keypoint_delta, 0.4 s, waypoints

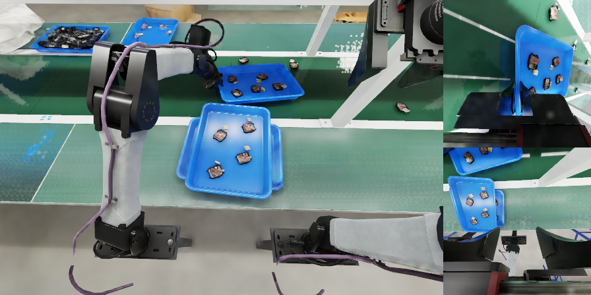R 287 211 263, 1 88 48, 100 2 -6, 87. L -12 475 568, 31 72 63, 83 -53 19, 9. Camera 525, -1 87 49, 100 1 0

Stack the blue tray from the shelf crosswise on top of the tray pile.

R500500500 L501454502502481515518474521
